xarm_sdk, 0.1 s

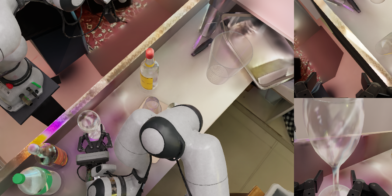R 36 82 52, 67 73 -13, 74 -67 0, 57. L 407 254 303, 29 -14 -95, -70 -71 -11, 86. Camera -26 -257 1213, 25 21 -95, 64 -77 0
right.set_servo_cartesian([36.2, 82.4, 52.0, -179.8, -82.8, 47.3])
right.set_gripper_position(538)
left.set_servo_cartesian([407.1, 254.2, 302.9, -173.3, -17.8, -46.5])
left.set_gripper_position(814)

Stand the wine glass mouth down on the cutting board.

right.set_servo_cartesian([36.4, 82.4, 52.3, -180.1, -82.8, 47.8])
right.set_gripper_position(497)
left.set_servo_cartesian([407.1, 254.2, 302.9, -173.2, -17.8, -46.6])
left.set_gripper_position(817)
